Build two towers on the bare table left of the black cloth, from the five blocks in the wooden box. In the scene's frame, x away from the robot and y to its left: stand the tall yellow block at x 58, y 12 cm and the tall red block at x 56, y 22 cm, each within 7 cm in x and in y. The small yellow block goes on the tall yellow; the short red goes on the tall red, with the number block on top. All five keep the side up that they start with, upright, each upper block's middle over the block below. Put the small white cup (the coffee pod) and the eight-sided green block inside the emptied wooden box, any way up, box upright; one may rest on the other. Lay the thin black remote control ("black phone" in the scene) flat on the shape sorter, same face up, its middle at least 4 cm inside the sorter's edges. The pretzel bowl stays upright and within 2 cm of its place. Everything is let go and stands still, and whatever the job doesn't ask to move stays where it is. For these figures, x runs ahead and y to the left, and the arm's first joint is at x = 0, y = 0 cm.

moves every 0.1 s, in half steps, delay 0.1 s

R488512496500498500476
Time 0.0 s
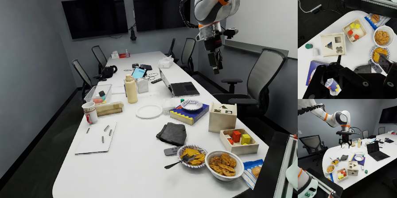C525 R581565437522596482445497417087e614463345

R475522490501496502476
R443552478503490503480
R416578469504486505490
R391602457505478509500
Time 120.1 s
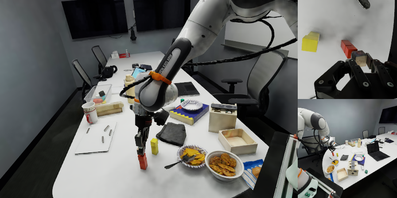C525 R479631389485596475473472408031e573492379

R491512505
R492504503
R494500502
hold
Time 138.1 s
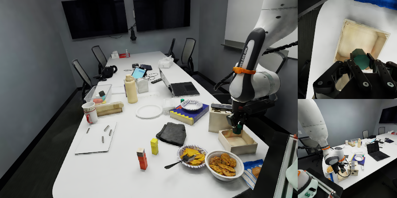C525 R601635415501600496405500469037e609471370

R496506536508502504490
R495506534507502502490
R495506532505502502490
R495506532505502502490
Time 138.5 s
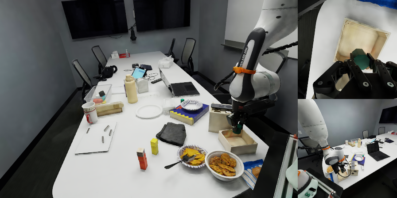C525 R601635416501600497405500469037e609471370

R495506532505502502490
R495506532505502502490
R495506532505502502490
R495506532505502502490
R495506527
R496506518
R499506509
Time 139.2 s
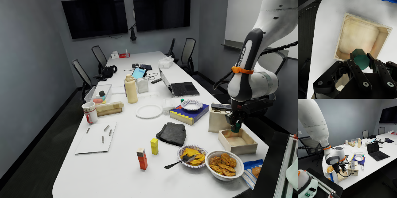C525 R600635419501600499405500470037e608471371

R501504504
hold
hold
hold
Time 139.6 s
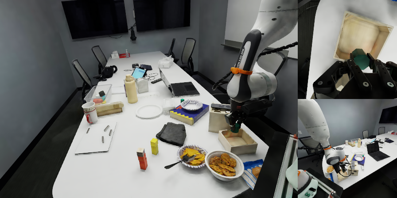C525 R600636419500600499405500470037e608472372

hold
hold
hold
hold
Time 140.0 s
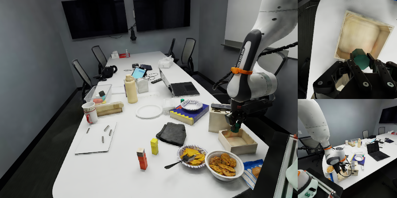C525 R600636419500600499405500470037e609472372

hold
R500512500
R500524500
R500548500
R500568500
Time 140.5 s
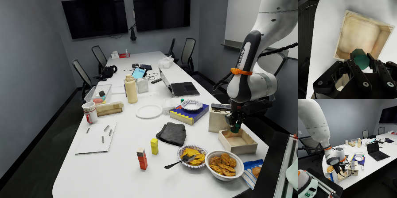C525 R600637419500600500405500470037e608473374

R500582500
R501588502
R499576503
R499562504
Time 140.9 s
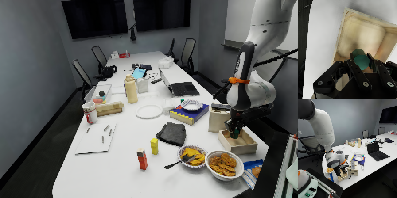C525 R600647419500600500405500470037e606480383

R500538506
R500520506
R499506504500500500514
R499500504500500500509
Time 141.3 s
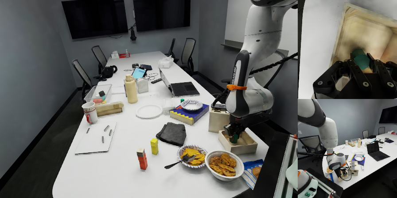C525 R601654419500600499405500470037e605486390

R499498503500500500509
hold
hold
hold
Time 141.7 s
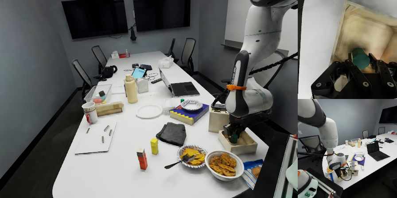C525 R600654419500600499405500470045e605486390

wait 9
R502492493
R503486486
R503472486
R503456484
R503412486497498499516
R503372486497498499516
R507332483496490499513
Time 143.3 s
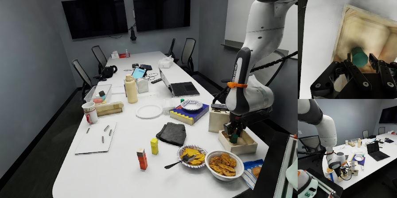C525 R600649419500600498405500470054e606482385

R508306476496480499500
R508310516503474501500
R506324557509472501500
R513398576504470501500
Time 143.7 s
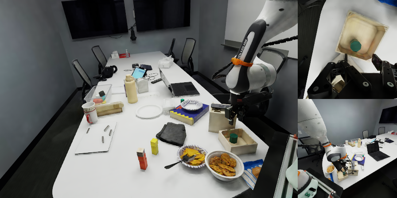C525 R600626422500600497407499462062e611468363

R516470579494468500500
R520512608491460499500
R522530643489452500500
R521530675492448501500
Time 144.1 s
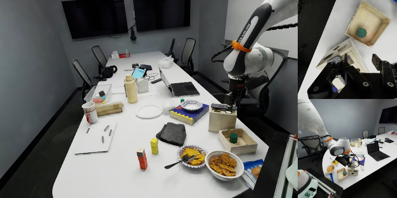C525 R602615435500600499415500447062e613466357

R521530692492446503500
R519528698494446502500
R516528696494446502500
R509534682494450502500
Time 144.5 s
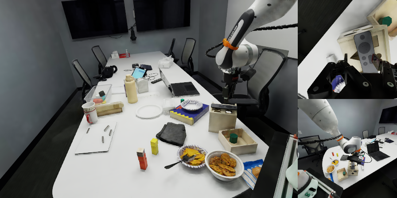C525 R607615461501600498432499427062e613473374

R505538666494456502500
R501572644499462503500
R501602625504466501500
R499632585503472501500
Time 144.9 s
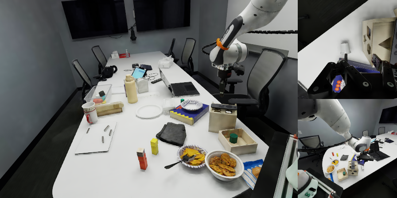C525 R609618483500600498449499414062e614484389

R496650555503476501500
R493634534503484501500
R492612524503490501500e492578554
R491570522504492499500e491552533
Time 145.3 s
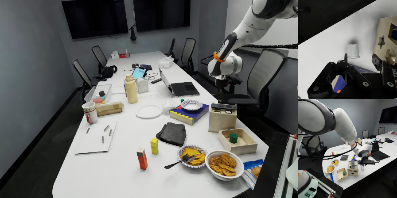C525 R610637490500600498457498410062e615496400

R492538520504494499500
R492516518504496499500
R493508515
R493508511
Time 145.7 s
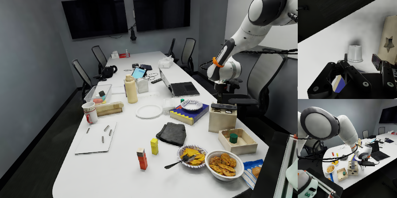C525 R609642491500600498458498409062e615501403

R494512506
R493512505
R493514505
R493514505
R493512505
R493512505
R493514505
R493514505
R493514505
R493514505
R493512505
R495512504
R498510505
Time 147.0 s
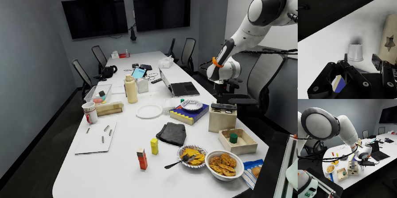C525 R609642491500600498459498409062e615501403

R502508506
R502506506
R502504506
R502504506
R502504506
R502506506
R504506505
R503506503
R503504503
R501504504
R501502504
R501516504
R501528504
R501550504
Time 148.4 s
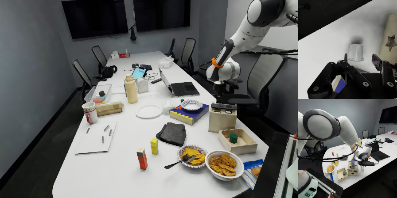C525 R608643492500600499459499409062e614502404

R503568503
R502568506
R502562506
R503540508
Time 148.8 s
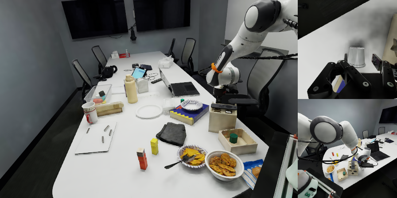C525 R608651491500600498459498409062e614507406

R502522510
R503508509502498499460
R503500508502498499460
R502500506502498499460
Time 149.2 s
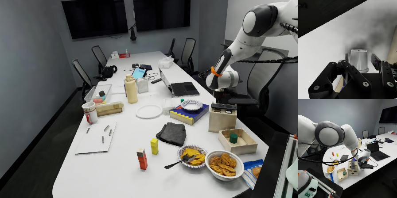C525 R608655492500600499459499409053e614510408

R503500503502500499460
R503502501502500499462
R502502499502500499465
R502502499502500499465
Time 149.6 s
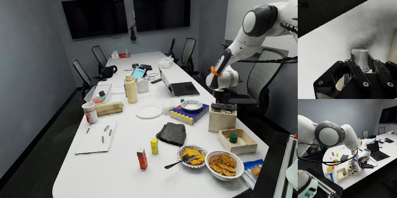C525 R608655492500600499459499409035e614510408

R502502499500500500465
R502502499
R502502499
R502502499
R502502499
R502494493
R502486489497500499490
R502478489
R502470489
R502446489
R503424486
R501412480
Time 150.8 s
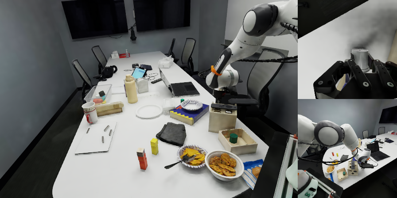C525 R608653493500600500459500409035e614509407

R502406476
R502428470
R501452468
R501474468
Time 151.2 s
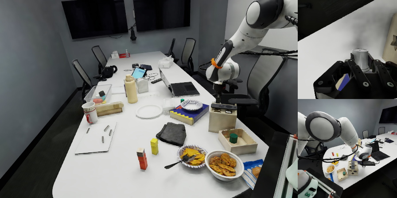C525 R608643495500600500460500409035e614503404

R502486470
R501490472
R500488477
R501486478
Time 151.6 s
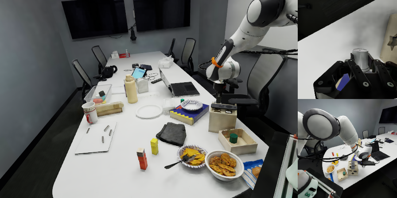C525 R609642493500600500460500409035e614502403

R499486481
R500486483
R500486483
R499488485
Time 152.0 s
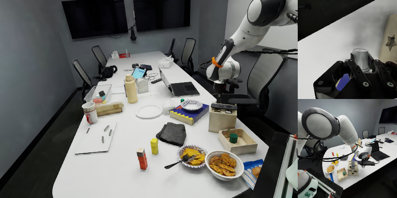C525 R609642492500600499460499409035e614501403

R500490489
R500494494
R501496496
R499498496
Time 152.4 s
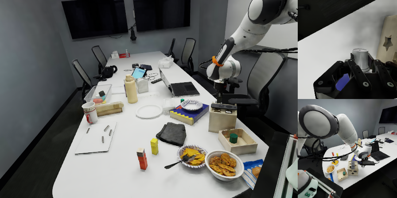C525 R609640491500600498460499408035e614500402

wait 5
R499478498
R500458500
R498412490500508500490
R497372480500514500490
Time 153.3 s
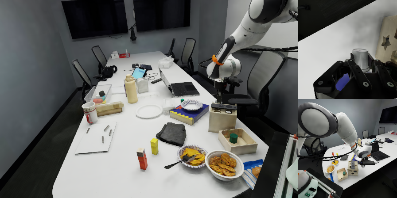C525 R609638491501600498460498409035e614497400

R491356435500530500490
R485356395500542500490
R480392346500554500490
R476428311502562499490
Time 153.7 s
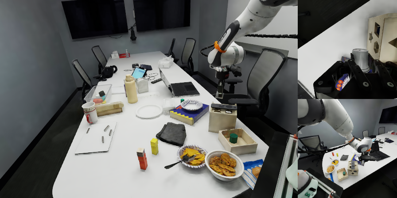C525 R608618484500600498448498415035e614485389

R477462291503570501490
R477482289505576502490
R477490291506580504490
R479490297506580506490
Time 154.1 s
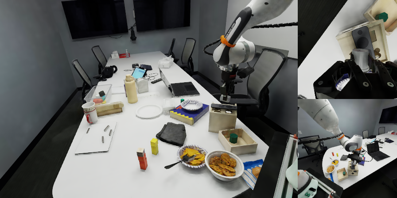C525 R604613455500600495423497437035e612471370

R480496299506578506490
R480502299505574509490
R482528309501566502490
R484552321497560497490
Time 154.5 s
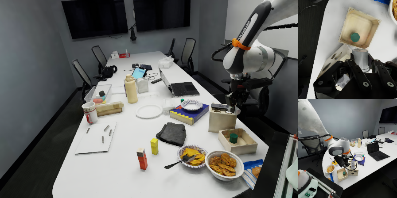C525 R601615423495600493405494469035e613464352

R487580377499546492490
R487598428503534490490
R486592486505522490490
R484584521505512490490
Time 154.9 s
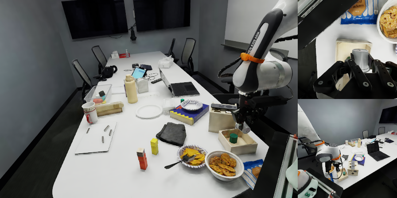C525 R600625401498600492400497491035e612463349

R485562535504506492490
R488540538503504497490
R490524538
R491514535
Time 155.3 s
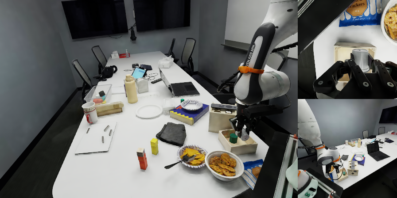C525 R599633400501600491400501494035e609467360

R493508532506502500490
R492508531506502500490
R494506530
R493508528
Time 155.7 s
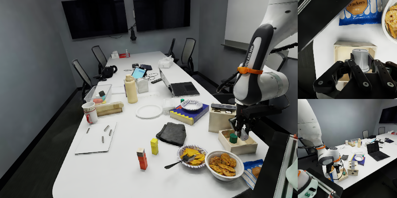C525 R599634401501600492400501494035e609467362

R493508528
R491508529
R491508529
R491508529
R491508529
R491508529
R494508524
